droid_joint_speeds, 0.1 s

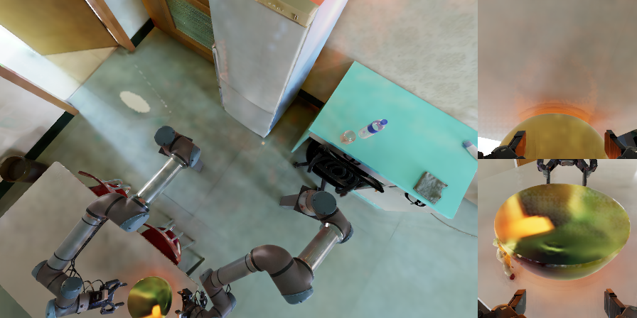R joints 236 -33 66 -162 -117 210, -765 42 70, -21 67 -71, 95 31 0, 87. L joints -101 -17 17 -64 -53 -127, -840 314 74, 22 -67 -71, 95 31 0, 88. Camera -171 -55 1366, 18 8 -98, 39 -92 0

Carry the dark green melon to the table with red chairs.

done
